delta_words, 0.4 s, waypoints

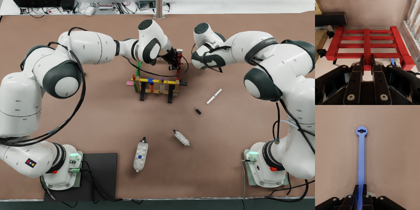R 322 1040 668, 33 94 6, 20 -1 -98, 11. L 117 934 575, 49 87 -5, 13 -1 99, 15. Camera 1055, 0 94 34, 100 0 0

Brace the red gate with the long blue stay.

R left 6 up 33 near 1 tipaway 1 tipleft 3 close 11 L right 0 close 15
